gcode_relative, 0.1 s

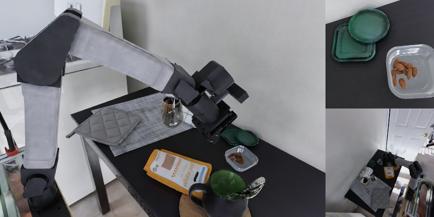R 440 -160 119, 68 -10 -73, -26 -96 -11, 36. Camera 29 -422 510, 54 65 -54, 77 -64 2

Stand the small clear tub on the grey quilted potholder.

G91 G1 X-0.1 Y-5.0 Z-3.8 A0.2 B1.2 C-0.5 S36.2
